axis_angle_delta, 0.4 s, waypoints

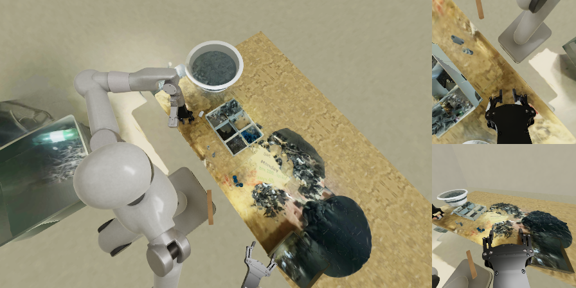R 259 -414 252, 88 40 -26, 42 -91 2, 71. L 331 253 45, -6 -32 -94, -78 60 -16, 29. Camera 212 -193 1046, 17 24 -96, 82 -57 0

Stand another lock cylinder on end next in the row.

left position: -0.2 5.0 0.0; rotation: 0.64 -0.45 -0.63 35.3; gripper: 3.0
